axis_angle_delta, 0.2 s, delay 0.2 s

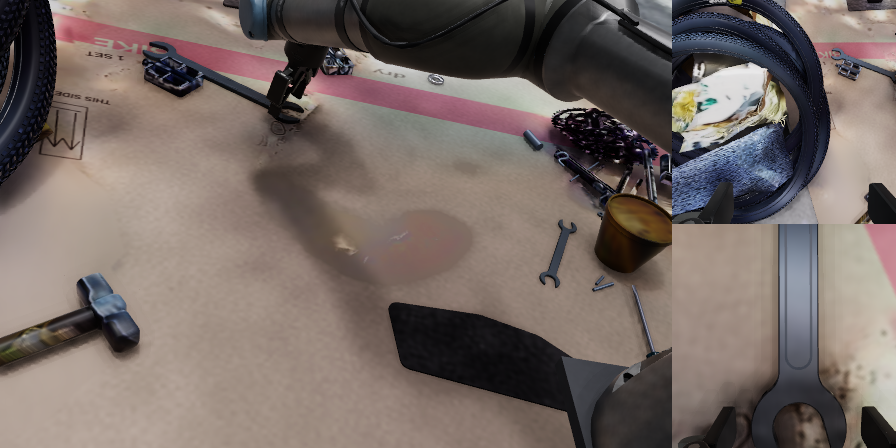R 854 -70 23, 7 14 -99, 90 -43 0, 84. L 368 441 749, 48 -1 -88, -1 -100 0, 87. Camera -237 -61 708, 75 -11 -66, 3 -98 20

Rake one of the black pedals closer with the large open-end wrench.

right position: -0.1 -0.1 -0.4; rotation: 0.98 0.18 0.00 0.6; gripper: 8.3
